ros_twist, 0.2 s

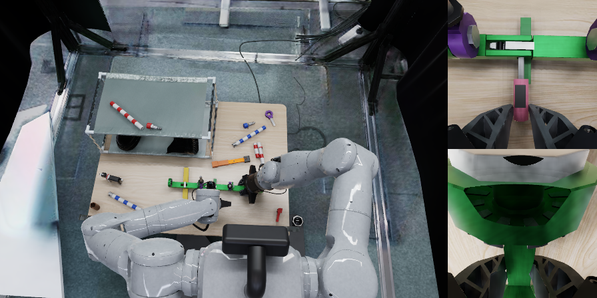R 340 12 25, 1 48 -88, -100 2 0, 22. L 276 116 30, 27 -1 -96, 0 -100 1, 14. Camera -23 53 1304, 38 2 -92, 5 -100 0

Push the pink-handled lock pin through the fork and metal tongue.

right_twist: {linear: {x: 0.000, y: 0.000, z: 0.000}, angular: {x: 0.00, y: 0.00, z: 0.00}}
right_gripper: {position: 0.009}
left_twist: {linear: {x: 0.004, y: -0.003, z: 0.003}, angular: {x: 0.00, y: 0.00, z: 0.00}}
left_gripper: {position: 0.000}
